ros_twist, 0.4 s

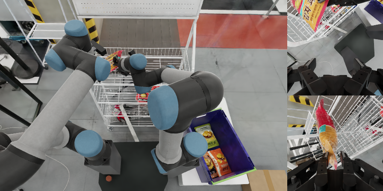R 468 161 190, 47 49 -74, -52 -53 -68, 27. L 321 251 303, -2 0 -100, -66 -75 1, 85. Camera -198 6 1024, 49 -1 -87, 1 -100 2

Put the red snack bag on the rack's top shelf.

right_twist: {linear: {x: -0.019, y: -0.015, z: -0.046}, angular: {x: 0.17, y: -0.16, z: -0.02}}
right_gripper: {position: 0.027}
left_twist: {linear: {x: 0.000, y: 0.000, z: 0.000}, angular: {x: 0.00, y: 0.00, z: 0.00}}
left_gripper: {position: 0.085}
